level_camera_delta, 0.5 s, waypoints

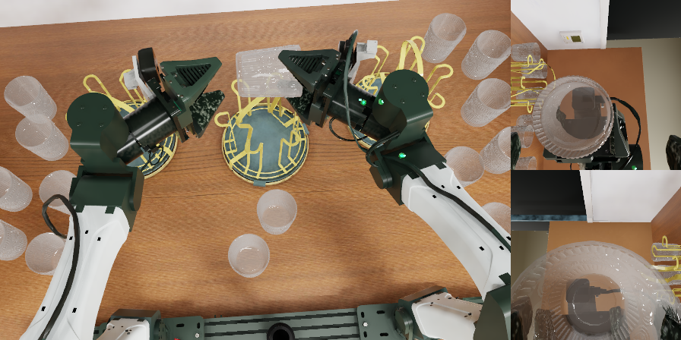R 36 568 363, -85 0 52, 0 100 0, 76. L -70 549 336, 79 1 61, 4 -100 -4, 93. Camera 903, -2 94 34, 100 2 0

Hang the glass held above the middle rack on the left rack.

R500500500500500500459 L542517520496507496501
